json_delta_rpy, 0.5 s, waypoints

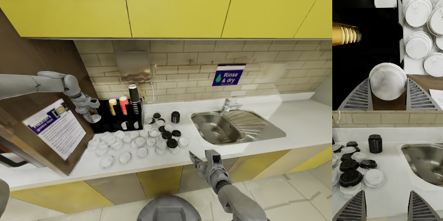R 376 -166 107, 85 4 -53, 5 -100 0, 88. L 634 585 170, 29 15 -95, -95 -4 -30, 71. Base. Camera 58 25 647, 81 0 -58, 0 -100 0

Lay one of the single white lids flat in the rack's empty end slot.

{"right": {"rotation": {"roll": 0.1, "pitch": 0.1, "yaw": 0.0}, "grip": 0.74}, "left": {"position": {"x": 22.7, "y": 3.0, "z": -3.3}, "rotation": {"roll": 0.6, "pitch": -1.5, "yaw": -0.4}, "grip": 0.56}, "base": {"forward": 0.0, "left": 0.1, "turn_left": 0.0}}
